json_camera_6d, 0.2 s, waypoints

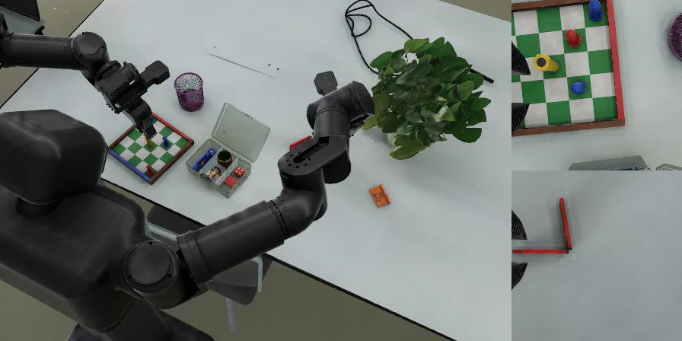R 191 -97 1371, -12 20 97, 94 -29 18, 20. L -307 -109 1358, 8 46 88, 70 60 -38, 25. Camera 1236, 0 -51 -86
{"right": {"position": [0.191, -0.097, 1.371], "rotation": [-0.315, -0.936, 0.155, 0.941, -0.287, 0.179], "gripper": 0.020}, "left": {"position": [-0.307, -0.109, 1.358], "rotation": [0.707, -0.652, 0.275, 0.703, 0.603, -0.376], "gripper": 0.025}}

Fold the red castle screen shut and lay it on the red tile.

{"right": {"position": [0.190, -0.096, 1.373], "rotation": [-0.316, -0.936, 0.155, 0.941, -0.288, 0.179], "gripper": 0.020}, "left": {"position": [-0.307, -0.109, 1.358], "rotation": [0.706, -0.653, 0.275, 0.704, 0.603, -0.376], "gripper": 0.025}}
